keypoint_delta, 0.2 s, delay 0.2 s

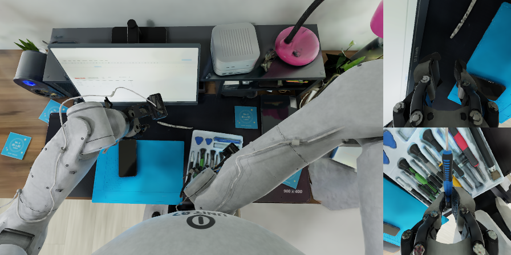R 60 693 -5, 11 98 16, 68 5 -74, 10. L -170 652 178, 23 92 31, 34 22 -91, 22. Camera 757, -2 97 23, 100 2 0

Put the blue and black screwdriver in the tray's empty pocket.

R524499493490505475484502498 L545518510473508485491510481
